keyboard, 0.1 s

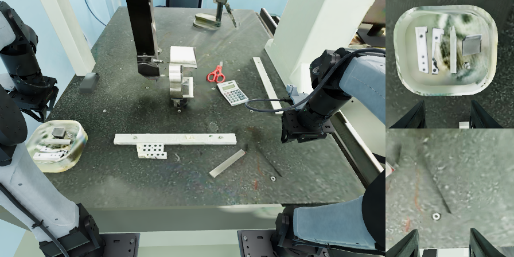R 280 418 327, 0 99 14, 100 0 3, 43. L -400 386 380, -24 97 0, 2 1 100, 40. Camera 559, 2 76 65, 100 -2 0

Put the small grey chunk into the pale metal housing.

esc
